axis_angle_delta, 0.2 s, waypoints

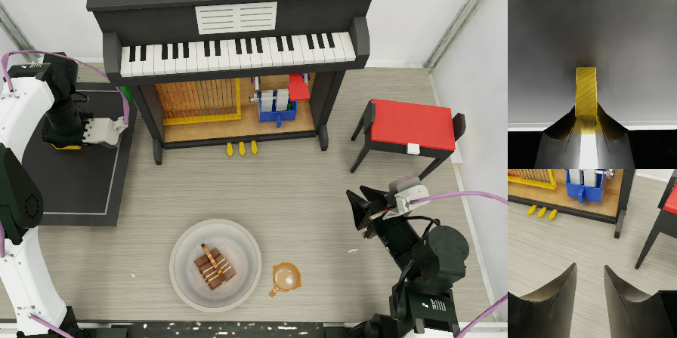R 272 -258 179, 91 40 -11, 40 -92 0, 30. L 441 404 76, 1 19 -98, -100 2 -1, 14. Camera 12 -44 826, 43 -2 -90, 0 -100 2

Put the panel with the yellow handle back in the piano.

right position: 0.0 0.0 0.3; rotation: 0.08 -0.98 0.20 0.5; gripper: 3.0
left position: 0.2 0.1 -0.3; rotation: 0.44 -0.07 0.90 1.0; gripper: 0.0
